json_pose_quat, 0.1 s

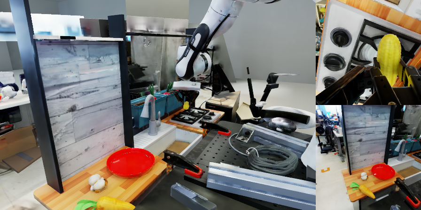R 597 -440 113, 8 -24 -97, 92 40 -2, 29. Camera 107 522 440, 56 -78 -29, -81 -58 0
{"arm": {"position": [0.597, -0.440, 0.113], "rotation": [0.101, 0.542, 0.830, -0.079], "gripper": 0.029}}

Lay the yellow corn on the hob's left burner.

{"arm": {"position": [0.611, -0.472, 0.085], "rotation": [0.109, 0.538, 0.833, -0.073], "gripper": 0.000}}
